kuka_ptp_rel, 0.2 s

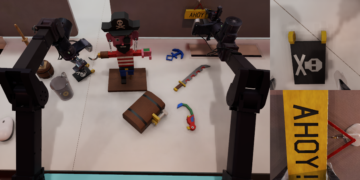R joints -8 148 126 24 -21 -91, 731 -331 183, 97 26 -1, 1 2 100, 41. L joints -2 141 139 -77 6 45, 512 263 65, 12 -13 -98, -74 -68 -1, 73. Camera -21 -14 690, 54 2 -84, 2 -100 -1

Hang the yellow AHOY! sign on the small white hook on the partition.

R: PTP_REL {A1 0.03, A2 0.95, A3 1.47, A4 -0.58, A5 0.03, A6 0.02}
R: GRIP(0.0)
L: GRIP(73.8)
